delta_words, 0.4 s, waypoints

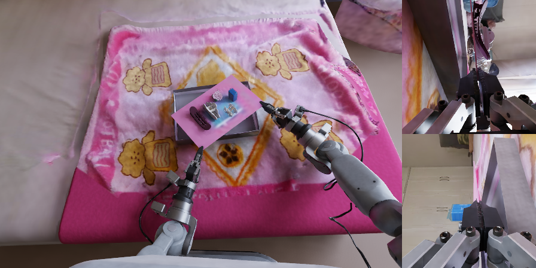R 180 732 483, -71 3 71, 2 100 -2, 2. L -43 734 305, 32 4 95, 1 -100 3, 2. Camera 803, -5 89 44, 100 6 0

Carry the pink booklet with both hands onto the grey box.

R right 1 down 5 away 17 tipaway 0 close 2 L right 6 down 4 away 13 tipaway 0 close 2
